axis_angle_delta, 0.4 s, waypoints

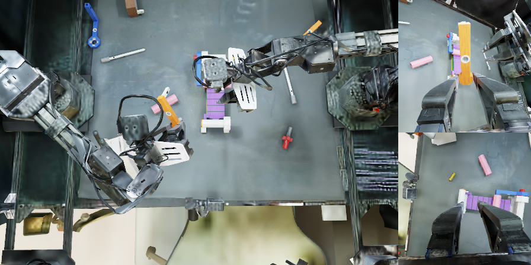R -47 -18 230, -14 53 -84, 99 15 -7, 23. L -132 87 271, 75 -34 -56, -2 -87 50, 23. Camera -291 28 1039, 18 1 -98, -1 -100 -1

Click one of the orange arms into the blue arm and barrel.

right position: 1.3 -0.6 0.1; rotation: -0.06 0.46 -0.89 10.3; gripper: 2.4
left position: 3.3 -3.9 -3.3; rotation: -0.34 -0.80 0.49 6.9; gripper: 0.0
